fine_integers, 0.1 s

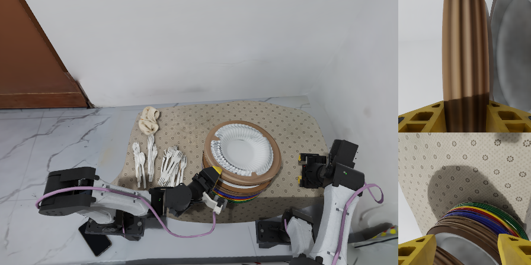R 182 -333 190, 49 10 -87, -87 -1 -49, 54. L 143 -44 205, 69 -71 -11, -6 9 -99, 29. Camera -159 19 965, 51 1 -86, 5 -100 2
18198,-33334,19037,-19329,18622,-4070,5353,14272,-4392,20500,-7444,18789,-16767,2933

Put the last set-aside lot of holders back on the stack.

18197,-33333,19037,-19330,18620,-4070,5458,14028,-4345,19783,-7532,19160,-16429,0
